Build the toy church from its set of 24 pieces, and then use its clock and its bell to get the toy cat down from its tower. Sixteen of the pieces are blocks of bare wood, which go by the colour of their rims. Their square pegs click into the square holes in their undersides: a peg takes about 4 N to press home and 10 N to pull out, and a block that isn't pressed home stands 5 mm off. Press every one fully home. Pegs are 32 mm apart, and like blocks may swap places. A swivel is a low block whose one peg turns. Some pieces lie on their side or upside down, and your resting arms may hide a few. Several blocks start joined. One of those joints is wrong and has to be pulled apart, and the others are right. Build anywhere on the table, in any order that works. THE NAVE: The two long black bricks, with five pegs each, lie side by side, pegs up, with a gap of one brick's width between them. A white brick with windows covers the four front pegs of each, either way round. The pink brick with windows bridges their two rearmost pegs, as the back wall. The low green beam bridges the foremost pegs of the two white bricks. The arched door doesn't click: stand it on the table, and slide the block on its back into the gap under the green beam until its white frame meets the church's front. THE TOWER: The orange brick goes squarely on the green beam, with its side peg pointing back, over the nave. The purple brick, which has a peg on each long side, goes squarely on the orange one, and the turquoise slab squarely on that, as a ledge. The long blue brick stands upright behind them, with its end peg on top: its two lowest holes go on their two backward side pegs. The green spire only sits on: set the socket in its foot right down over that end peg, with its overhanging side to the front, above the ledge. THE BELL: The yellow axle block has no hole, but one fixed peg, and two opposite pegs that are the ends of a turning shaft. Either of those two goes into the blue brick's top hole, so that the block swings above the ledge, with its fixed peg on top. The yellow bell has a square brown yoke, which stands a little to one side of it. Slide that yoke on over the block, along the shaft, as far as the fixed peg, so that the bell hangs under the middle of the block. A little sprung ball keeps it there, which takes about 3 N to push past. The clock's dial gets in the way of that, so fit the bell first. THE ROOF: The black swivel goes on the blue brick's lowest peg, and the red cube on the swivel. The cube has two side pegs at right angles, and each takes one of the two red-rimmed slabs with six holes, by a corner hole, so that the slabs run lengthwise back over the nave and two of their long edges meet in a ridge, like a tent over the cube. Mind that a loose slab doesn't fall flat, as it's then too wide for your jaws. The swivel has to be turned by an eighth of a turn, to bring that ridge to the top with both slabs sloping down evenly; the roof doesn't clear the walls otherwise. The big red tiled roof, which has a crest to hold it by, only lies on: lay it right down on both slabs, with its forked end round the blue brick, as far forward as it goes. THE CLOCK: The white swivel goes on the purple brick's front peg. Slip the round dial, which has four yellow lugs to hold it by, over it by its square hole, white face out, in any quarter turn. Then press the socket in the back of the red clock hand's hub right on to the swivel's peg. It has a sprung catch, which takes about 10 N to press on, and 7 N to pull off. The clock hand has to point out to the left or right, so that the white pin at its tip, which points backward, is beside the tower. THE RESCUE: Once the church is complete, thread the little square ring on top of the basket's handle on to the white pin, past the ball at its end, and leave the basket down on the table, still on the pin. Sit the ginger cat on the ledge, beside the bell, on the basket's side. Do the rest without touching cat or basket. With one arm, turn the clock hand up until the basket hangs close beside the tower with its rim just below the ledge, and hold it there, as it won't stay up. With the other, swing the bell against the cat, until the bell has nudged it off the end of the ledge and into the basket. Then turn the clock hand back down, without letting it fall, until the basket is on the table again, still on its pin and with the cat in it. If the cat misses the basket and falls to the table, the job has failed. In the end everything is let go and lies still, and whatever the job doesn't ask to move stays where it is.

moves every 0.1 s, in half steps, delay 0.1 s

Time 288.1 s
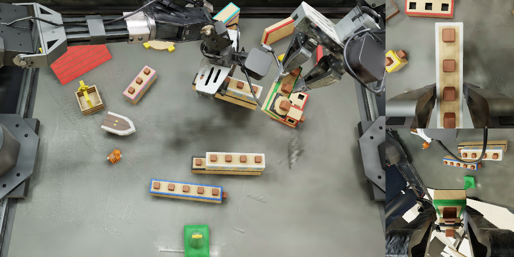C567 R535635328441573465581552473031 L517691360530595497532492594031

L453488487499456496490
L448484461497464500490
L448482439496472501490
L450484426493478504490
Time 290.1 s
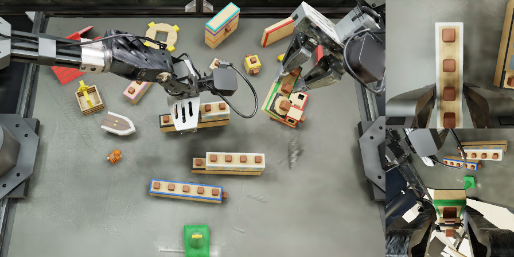C567 R535635328441573465581552473031 L499695343527596504488500599031

L492518497
L492516497
L492516497
L492514497
L490514498
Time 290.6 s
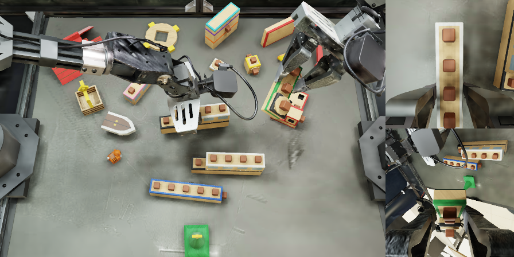C567 R535635328441573465581552473031 L499696342527596504488500599031

L494510497
L497506497
L499504499
hold
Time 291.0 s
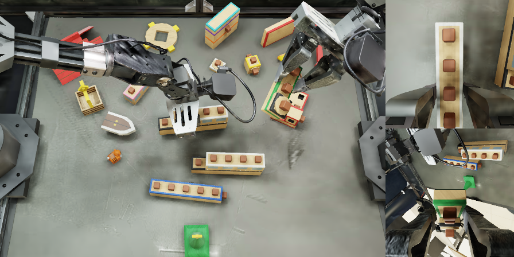C567 R535635328441573465581552473031 L498697342526597504488499599031

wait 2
L497506500
L499508499
L500510497
L499512496
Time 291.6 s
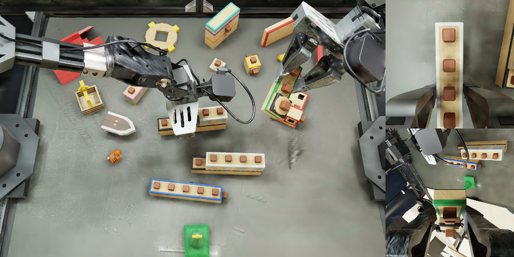C567 R535635328441573465581552473031 L498698342525597504488499599031

L499510496
L500510494
L500506497
L500504497
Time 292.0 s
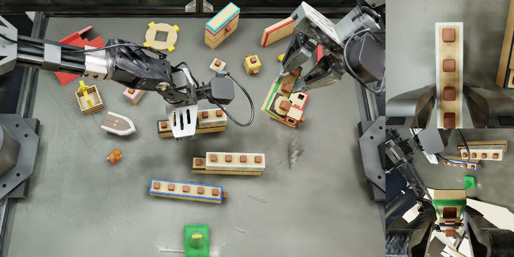C567 R535635328441573465581552473031 L498700341526597504488499599031

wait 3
L500502500500500500517
L500502497500500500517
L499502499500500500515
hold
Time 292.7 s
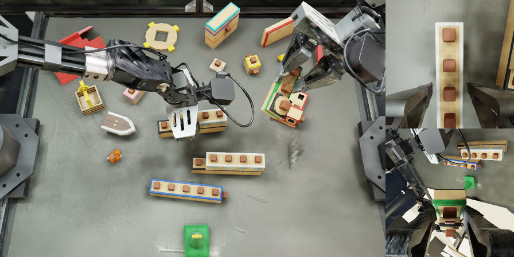C567 R535635328441573465581552473031 L498700341526597504488499599046

hold
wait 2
L499484501
L497472500
L497456500501500496500
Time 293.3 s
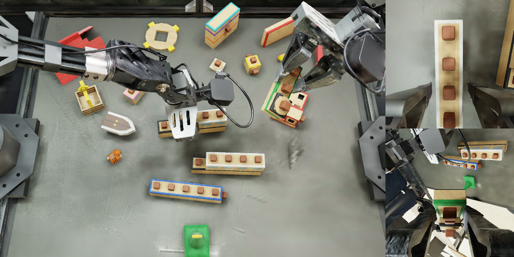C567 R535635328441573465581552473031 L497700341525597504488499599047

L499442501501500493500
L497428500501500493500
L490426501
L477424494500498500507
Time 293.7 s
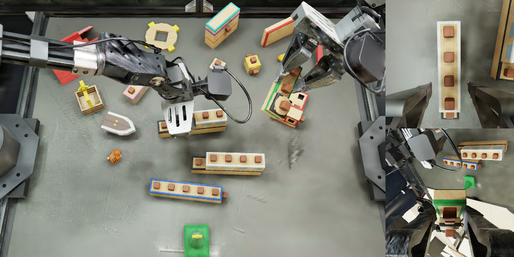C567 R535635328441573465581552473031 L495693341525597504489499599047

L470424490499496501507
L454444478497494508500
L440466472494492514500
L425484469494492520500
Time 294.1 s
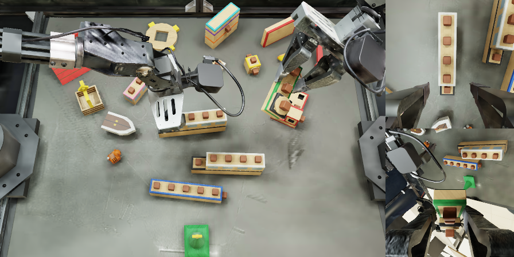C567 R535635328441573465581552473031 L488683338521598503486500599054

L421490471494492523500
L421492471496492521500
L418492471496492521500
L445494481497494514500
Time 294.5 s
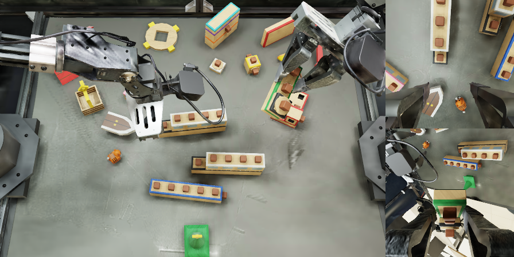C567 R535635328441573465581552473031 L475682333507600501481501598054

L444492482497494517500
L432492482498492521500
L423488475498492524500
L446490482498494516500
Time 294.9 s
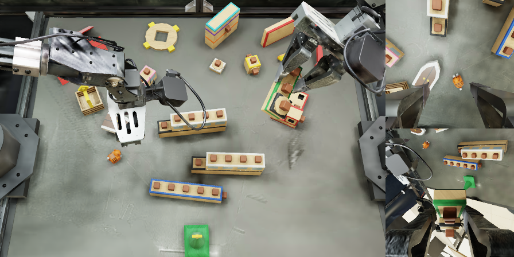C567 R535635328441573465581552473031 L463681329496600499476500597054

L445490481500496520500
L434488475500496528500
L437486475500496528500
L442482472501500533500
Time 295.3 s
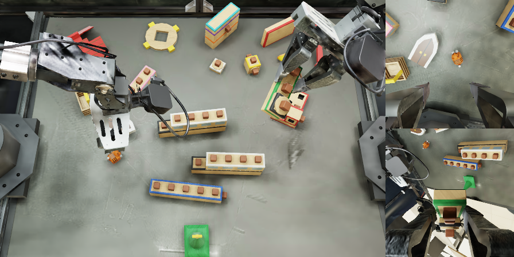C567 R535635328441573465581552473031 L453680325482598499474497596054

L445480470502502540500
L458474463504506544500
L478470463504508544500
L508470459504512541500
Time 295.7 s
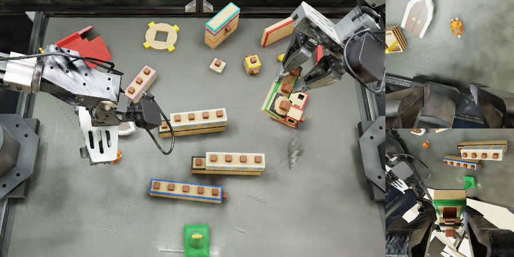C567 R535635328441573465581552473031 L444676319460592501477489597054

L529470455505516540500
L556488465501516521500
L571504475499512504500
L582512487496510493500
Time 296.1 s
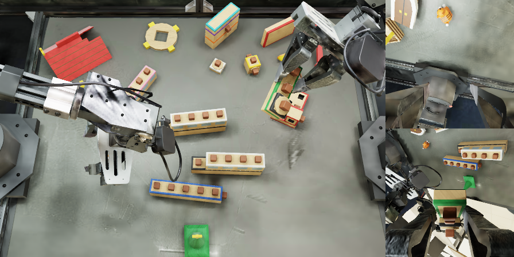C567 R535635328441573465581552473031 L449673312444583507489484598054

L558508494496506496500
L559512498494506489500
L571518501493506482500
L585524504490506476500
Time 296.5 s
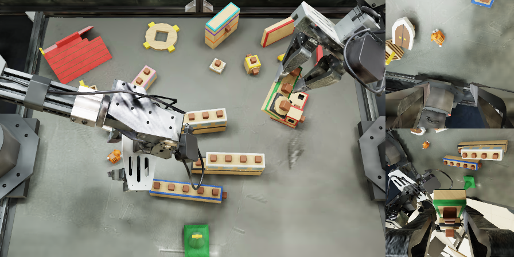C567 R535635328441573465581552473031 L460676311448585507492487599054

L561516505493504482500
L562514512493502482500
L572516514493502479500
L586518517493502473500
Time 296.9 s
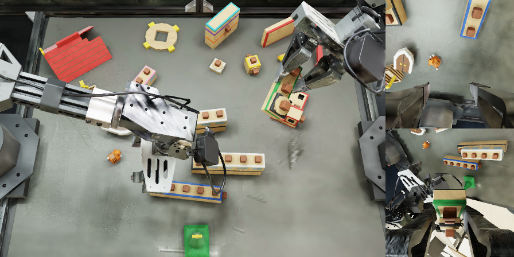C567 R535635328441573465581552473031 L471679310459591505495492600054

L562512512495502480500
L563510513495504480500
L576510515495504477500
L590512518495504472500
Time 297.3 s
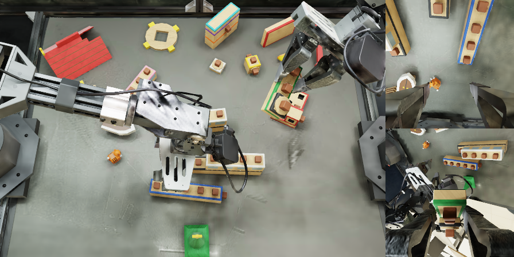C567 R535635328441573465581552473031 L483683311471596503497496600054

L565508518497502480500
L566504519497502480500
L570504521497504477500
L573506523497504477500
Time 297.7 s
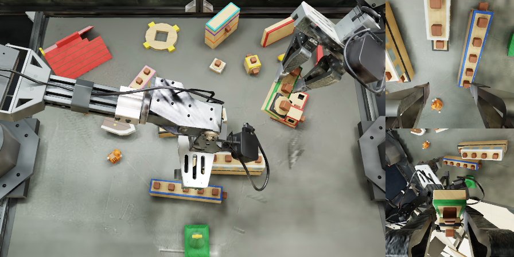C567 R535635328441573465581552473031 L494685312482598502499498600054

L558500522499502482500
L548498520499502484500
L544496519499502484500
L542496517497502486500
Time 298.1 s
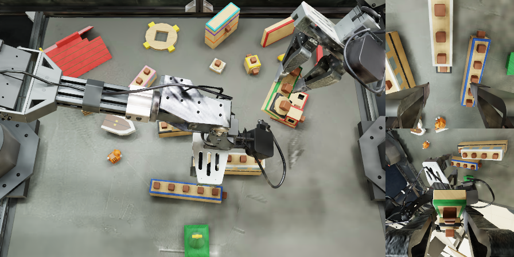C567 R535635328441573465581552473031 L503687314492600501502499600054

L537496517499500487500
L530494516499500490500
L525490514500500492500
L518498513500500494500
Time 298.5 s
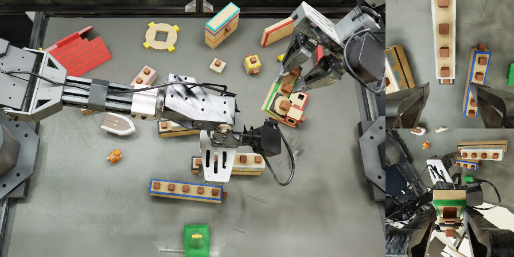C567 R535635328441573465581552473031 L507687315497600501503499600054

L515504513
L514506511
L513506513499500496500
L510500513
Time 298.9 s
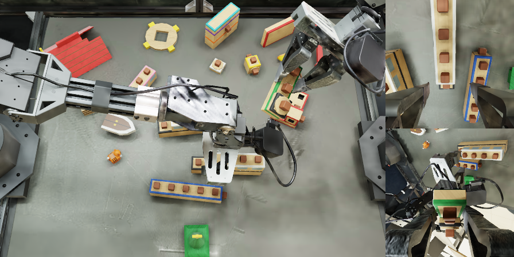C567 R535635328441573465581552473031 L509689315498600501503499600054

L508496511
L505496514
L504496513
L504494510
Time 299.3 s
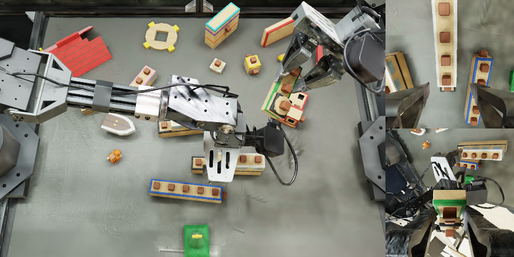C567 R535635328441573465581552473031 L510690316499600501503499600054

L504496504
L503496500
L503496497
L503496500
L501496501
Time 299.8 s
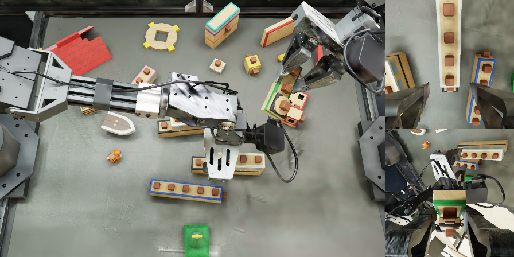C567 R535635328441573465581552473031 L510689317500600501503499600054

hold
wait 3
L500510500
L500522500
L497528500
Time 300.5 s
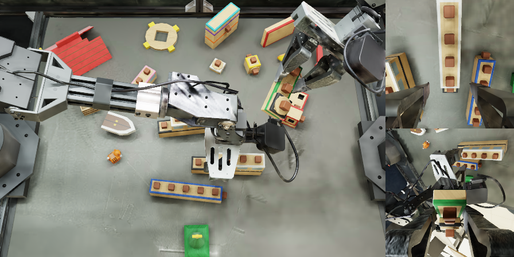C567 R535635328441573465581552473031 L511689317501600501503499600054

L494534500
L493536501
L492538500
L493534501
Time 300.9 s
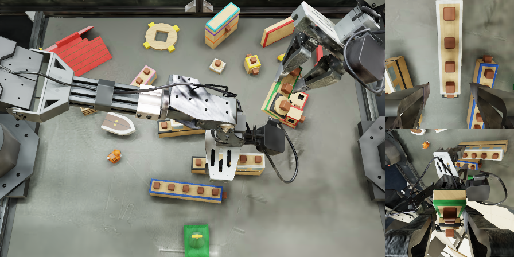C567 R535635328441573465581552473031 L511693317502600501503499600054

L492532500
L491528503
L492530500
L492530500
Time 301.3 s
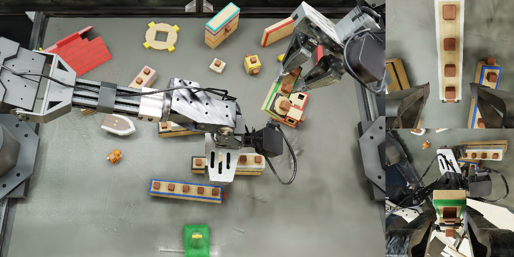C567 R535635328441573465581552473031 L511696317502600501503499600054

L492528500
L492522500
L492516500
L490514498
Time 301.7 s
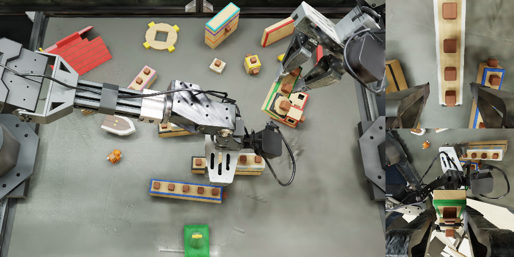C567 R535635328441573465581552473031 L511698317502600501503499600054

L492514500
L494512500
L493512501
L493512499
L494506500
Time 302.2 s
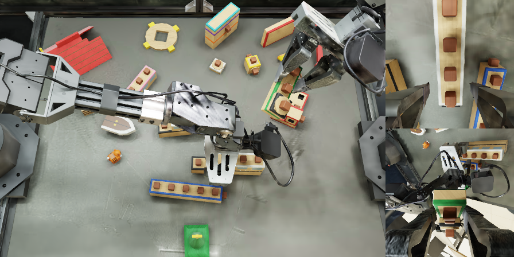C567 R535635328441573465581552473031 L510699317501600501503499600054

L497504500
hold
hold
hold
L500500500500498500460
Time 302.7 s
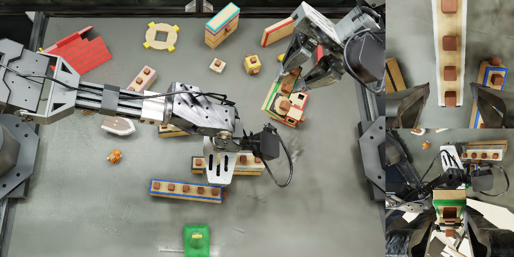C567 R535635328441573465581552473031 L510700317500600501503499600054

L500498500501498499460
L500500500500500500460
L501498499501500499470
L500500497500500500470
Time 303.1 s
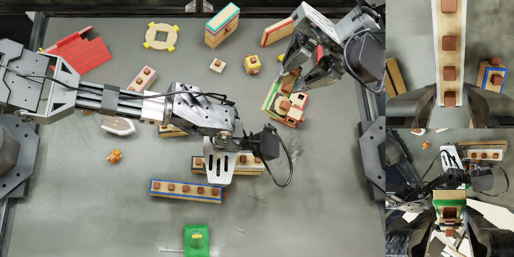C567 R535635328441573465581552473031 L510700317500600500503500600031

L500500500500500500470
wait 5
L504484499500500497490
L510470499500500494490
L513458499500500494490
L514446500500500492490
L514438500500500492490
L514432500500500492490
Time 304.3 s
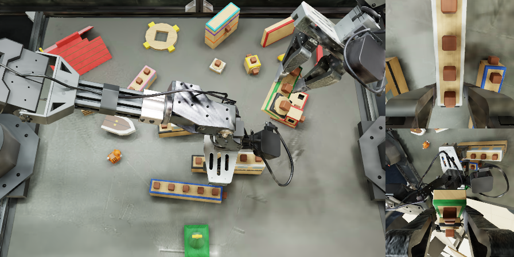C567 R535635328441573465581552473031 L510697317500600501503499600031

L513432499499500493490
L510436499499500493490
L482446498500502497490
L452454494500506503490
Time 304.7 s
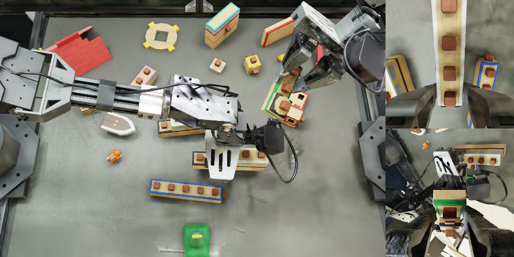C567 R535635328441573465581552473031 L510691317500600501503499600031

L431466495500508508490
L421476493500508511490
L421478493500508511490
L432488505500498503490
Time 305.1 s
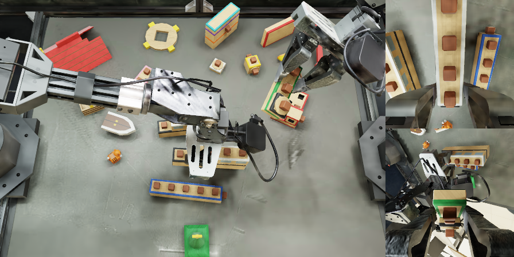C567 R535635328441573465581552473031 L498689318493600501504499600031

L443494516500486497490
L467494515500486494490
L497496520500482489490
L517500526500478486490
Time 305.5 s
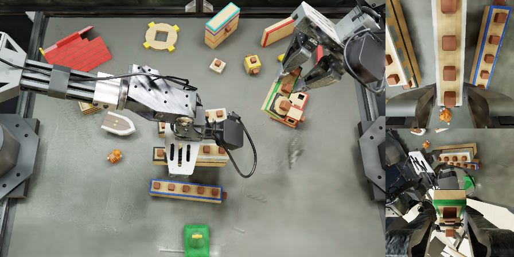C567 R535635328441573465581552473031 L489690319493600501499499600031

L518508524500482486490
L513510519500488489490
L508508511500494494490
L506506509
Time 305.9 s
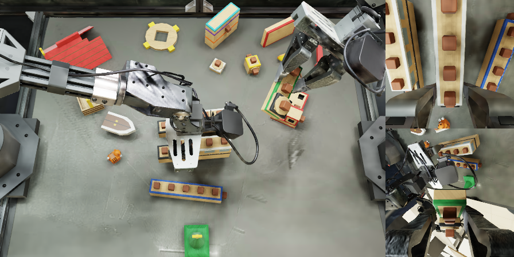C567 R535635328441573465581552473031 L492693322499600501490499599031

L503508509
L503510509
L500514508
L497518508
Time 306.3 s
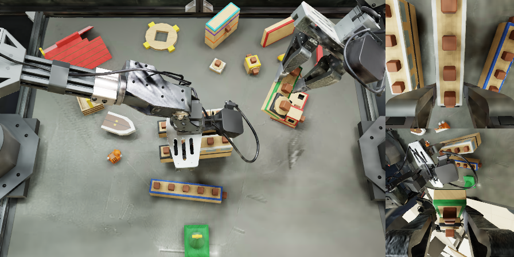C567 R535635328441573465581552473031 L492694323500600501489499599031

L497518508
L500512508
L500508506
L500504503
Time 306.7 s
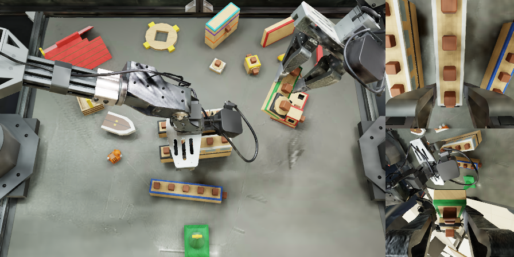C567 R535635328441573465581552473031 L492696323500600501488499599031

L499504504
L500504503
L500504503
hold
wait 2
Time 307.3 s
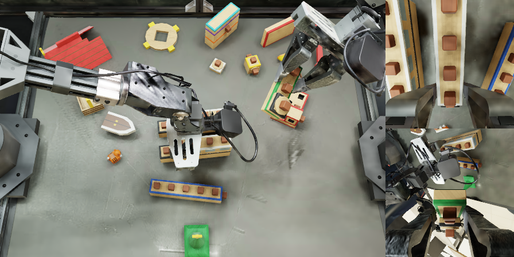C567 R535635328441573465581552473031 L492696324500600501488499599031

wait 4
L503502500
L501506504
L503508506
L500512506
L499510501
L497508500
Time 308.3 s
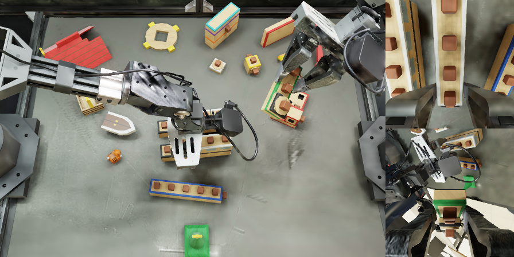C567 R535635328441573465581552473031 L492697324500600501488500599031

L494506500
L494506500
L494506500
L494504500
L494506500
L497502500
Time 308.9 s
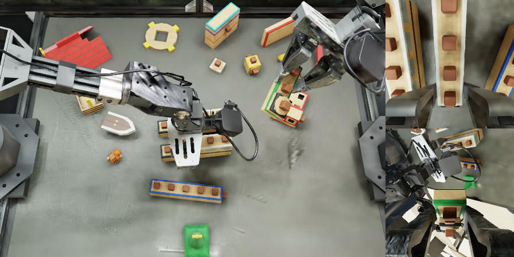C567 R535635328441573465581552473031 L492698325500600501488500599031

hold
hold
L497506500
L499508499
L499512499
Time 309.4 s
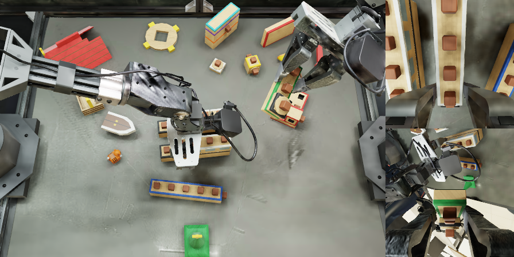C567 R535635328441573465581552473031 L492698325500600501488499599031

L499512499
L499508499
L499504499
hold
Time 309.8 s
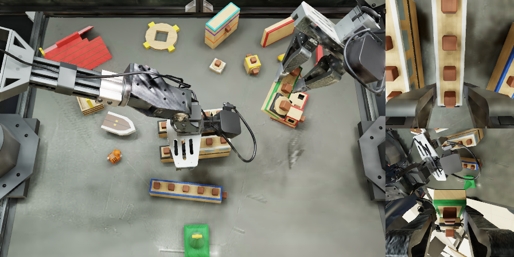C567 R535635328441573465581552473031 L492700325500600501488499599031

L499504499
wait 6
L500504497
hold
L499504499
L500504500500500500517
L501502499500500497517
L500502500500500500515
hold
hold
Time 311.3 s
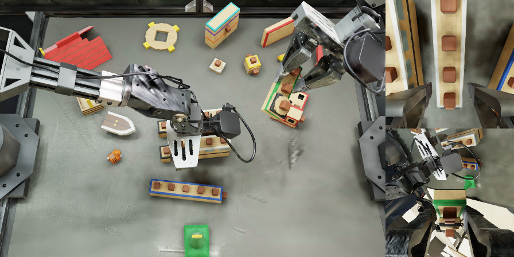C567 R535635328441573465581552473031 L492700325500600501489500599047

L503496500
L504496499
L507484499500500497500
L511470500500500494500
L514462500500500492500
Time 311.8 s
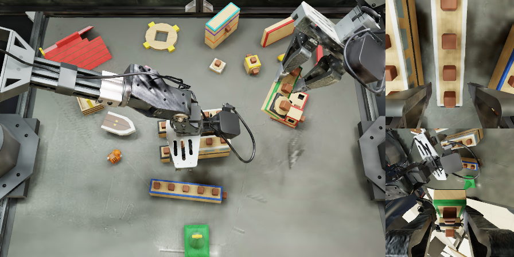C567 R535635328441573465581552473031 L491700325499600500488499599047

L518452499500500492500
L516446499500500492500
L510450499500500494500
L507448499500500494500
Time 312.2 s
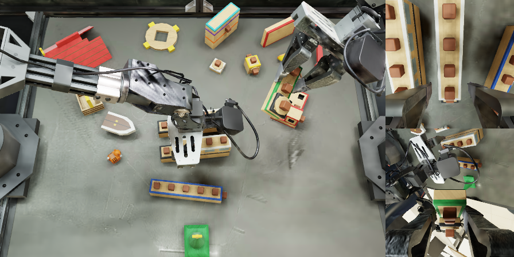C567 R535635328441573465581552473031 L493695325501600500488500599047

L507450499
L496452518499492499507
L490454538497486500507
L479456559494478503500
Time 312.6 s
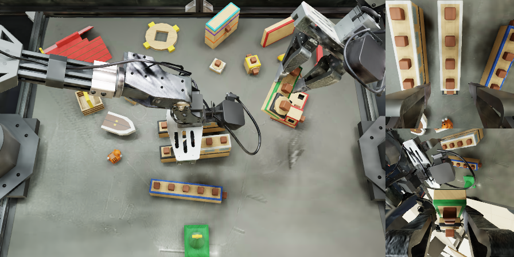C567 R535635328441573465581552473031 L492689325500600500487500599052

L474456573493472507500
L475460566494472506500
L471462565494472506500
L467462566493470507500
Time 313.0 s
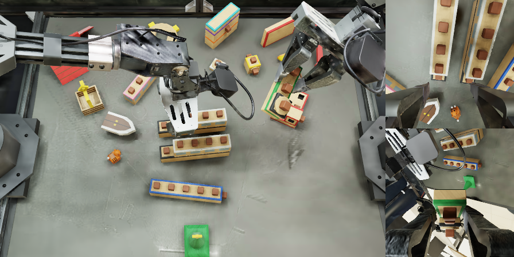C567 R535635328441573465581552473031 L487685336494600496473502596054

L471466559493472504500
L468474565494468506500
L467476569494466506500
L474480556496472504500
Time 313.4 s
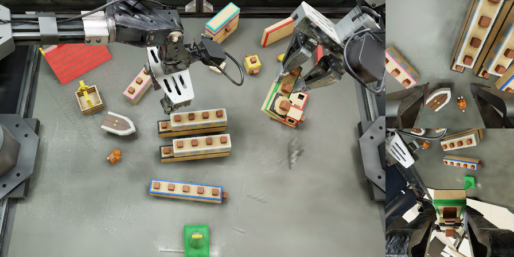C567 R535635328441573465581552473031 L481682347490599491456504590054

L474490559496468504500
L472500563496464507500
L478500549497472506500
L474514553499470507500
